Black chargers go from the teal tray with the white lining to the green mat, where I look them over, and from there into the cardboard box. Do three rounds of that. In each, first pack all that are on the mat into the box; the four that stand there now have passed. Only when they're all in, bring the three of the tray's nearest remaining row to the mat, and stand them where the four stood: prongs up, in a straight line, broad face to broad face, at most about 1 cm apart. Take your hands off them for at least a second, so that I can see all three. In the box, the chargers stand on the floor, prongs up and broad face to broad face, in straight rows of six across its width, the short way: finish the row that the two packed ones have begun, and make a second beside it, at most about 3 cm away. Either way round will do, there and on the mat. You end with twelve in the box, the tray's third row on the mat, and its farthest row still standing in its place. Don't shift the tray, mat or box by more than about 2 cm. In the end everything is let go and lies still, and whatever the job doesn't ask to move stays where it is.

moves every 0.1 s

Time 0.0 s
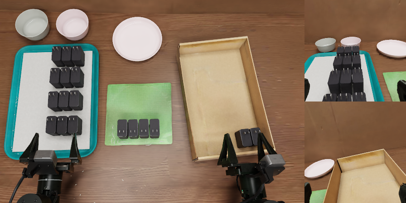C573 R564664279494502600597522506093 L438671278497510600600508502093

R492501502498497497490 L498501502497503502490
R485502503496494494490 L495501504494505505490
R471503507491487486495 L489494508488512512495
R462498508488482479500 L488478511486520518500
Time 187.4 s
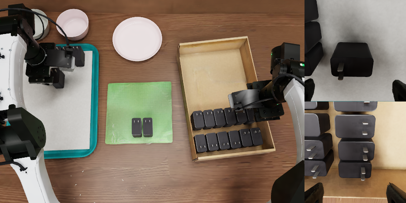C573 R581689304500600500488500599067 L420695333499600499504499400082

hold
L499508500499499500493
L499516500497499500493
L499517502500499501500
L499514504503499501500
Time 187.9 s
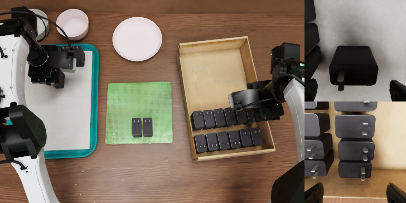C573 R581689304500600500488500599067 L420700334499600498504498400076

L499516500501499501500
L500515497499499500500
L499507499
L499502500
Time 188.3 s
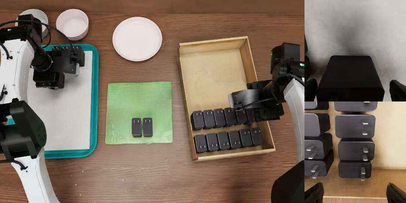C573 R581689304500600500488500599067 L420707333499600496504496400076

L499498501
L499497501
L499496501
L499496501
L499496501
L499496501
L499496501
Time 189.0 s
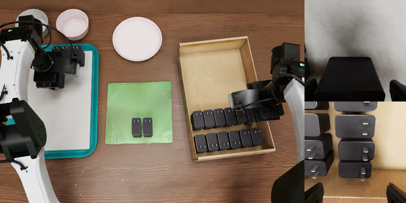C573 R581689304500600500488500599067 L420708333499600496504496400076

L499495501
L499495501
L499495501
L499495501
L499496501
L499496501
L499496501
L499496501
L499496501
L499496501
L499496501
L499497501
L499498500
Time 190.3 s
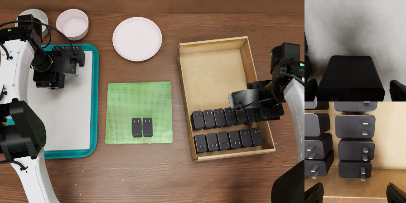C573 R581689304500600500488500599067 L420707333499600497504497400076

hold
hold
hold
hold
hold
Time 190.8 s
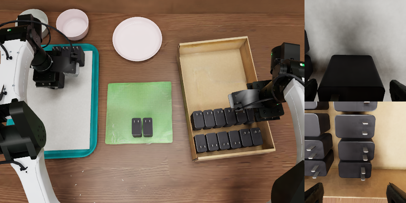C573 R581689304500600500488500599067 L420706333499600497504497400076

L498494502501500501464
L496488504502499501464
L496488504502499501483
L497488505503499501485
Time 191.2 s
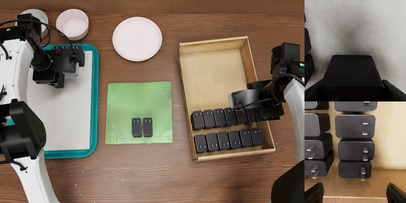C573 R581689304500600500488500599067 L420706334499600498504498400056

L498490505503500501485
L498491504502500501485
L505485498
L513479493501501501490
L526469482
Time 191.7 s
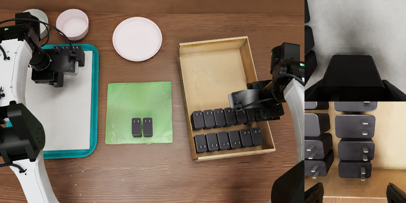C573 R581689304500600500488500599067 L421702333499600500505500400056

L539466474
L554473464500501500490
L561481457
L563492453500498500490
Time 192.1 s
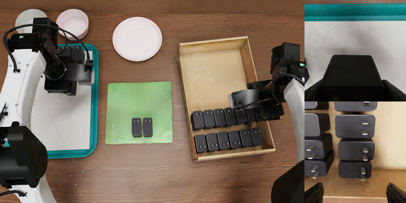C573 R581689304500600500488500599067 L439691320499600501501501400056

L563498453500497499490
L563503452499496499490
L563505452498496500490
L560507455498496500490
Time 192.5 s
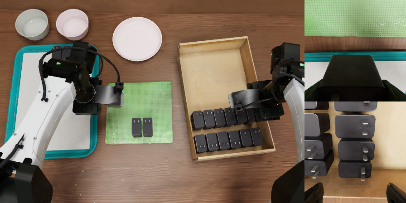C573 R581689304500600500488500599067 L461690304500600502499502400056

L556508457498495500490
L544512465498494500490
L534516472498494500490
L518525482496494502490
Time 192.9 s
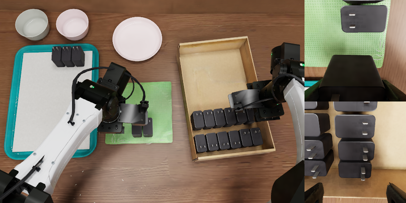C573 R581689304500600500488500599067 L477693293501600502500502400056

L508531487494495503490
L501526493494497503490
L499522494494498504490
L498520495494499504490
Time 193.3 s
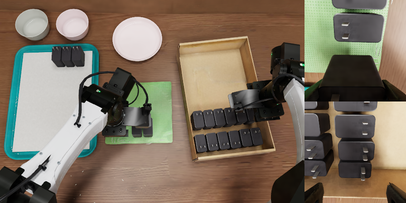C573 R581689304500600500488500599067 L478695292501600501503501400056

L498518495495500503490
L498518495495500503490
L498517495495500503490
L498517496495500503490
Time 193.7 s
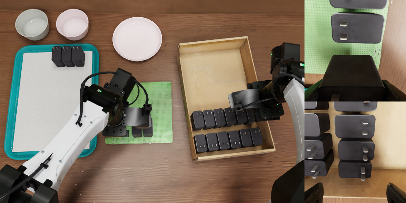C573 R581689304500600500488500599067 L478697291500600500504500400056

L498514496496500503490
L499509497498500502490
L500503499
hold
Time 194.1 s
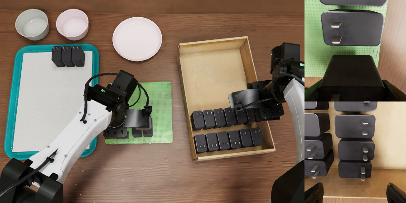C573 R581689304500600500488500599067 L478700290498600497504497400056

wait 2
L504505500
L507510501
L511516500
L513520499
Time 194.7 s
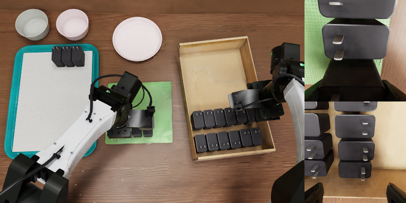C573 R581689304500600500488500599067 L480703291498600498503498400056

L509517498
L505512498
L501505499
hold
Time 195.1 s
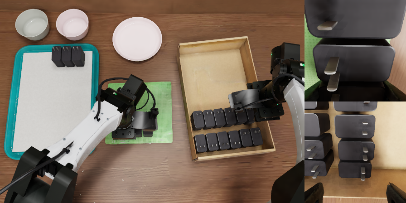C573 R581689304500600500488500599067 L482707291497600497504498400056

hold
hold
L503492504502500498528
L505483509505500497528
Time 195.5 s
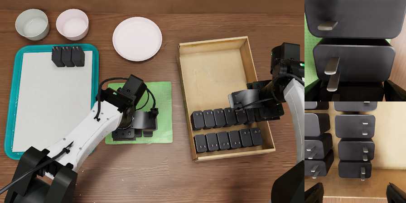C573 R581689304500600500488500599067 L482707291497600497504498400073

L505473509505500497519
L505463510506500497500
L504440511507500496500
L501423510507499496500
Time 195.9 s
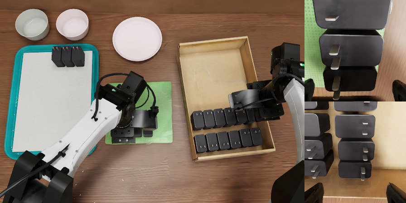C573 R581689304500600500488500599067 L482699290496600496504496400083

L479421516509498496500
L458429520509497496500
L433458518506498498500
L422480515504501499500
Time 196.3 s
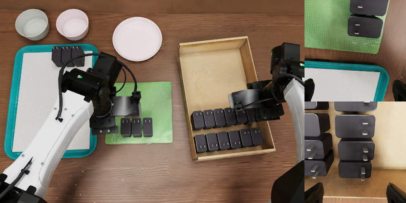C573 R581689304500600500488500599067 L471683294498600499510499400083

L423492514502505500500
L426496512500507500500
L439496510500508500500
L450497510500508500500
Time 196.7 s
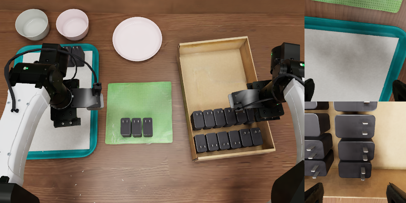C573 R581689304500600500488500599067 L445683299498600499512499401083

L467495510501508500500
L476493510502506500500
L491496504501506500500
L501500499499506499500
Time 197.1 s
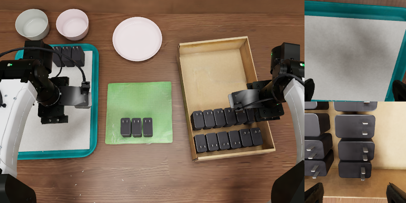C573 R581689304500600500488500599067 L437684301498600499507499400083

L504501497498505499500
L502502497498504499500
L502501497498503499500
L502501497499503499500
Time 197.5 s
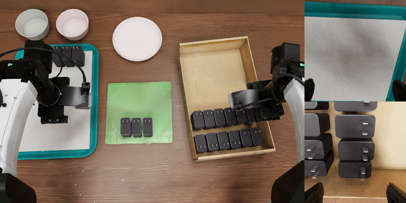C573 R581689304500600500488500599067 L437684301498600498506499400083

L502500497
L502500497
L502500497
L502500497
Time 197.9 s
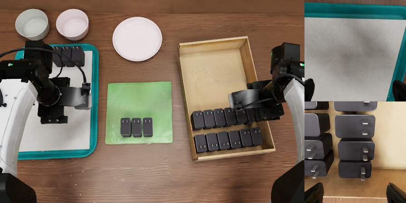C573 R581689304500600500488500599067 L437684301498600498504498400083

L501500497
L501500498
hold
hold
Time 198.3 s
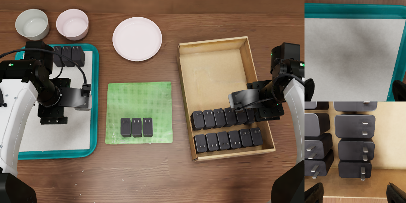C573 R581689304500600500488500599067 L437684300498600498503498400083

hold
hold
hold
hold
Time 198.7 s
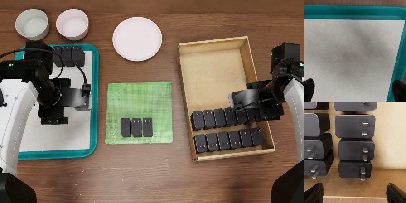C573 R581689304500600500488500599067 L438685300498600497503497400083

hold
hold
hold
hold
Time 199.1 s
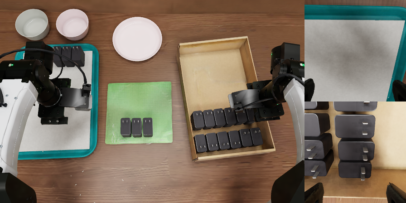C573 R581689304500600500488500599067 L438685300499600497503497400083

hold
hold
hold
hold
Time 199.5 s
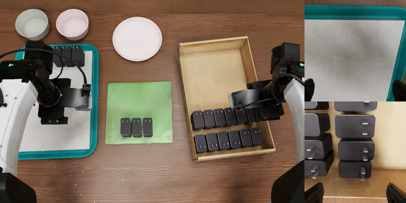C573 R581689304500600500488500599067 L438685300499600497503497400083

done
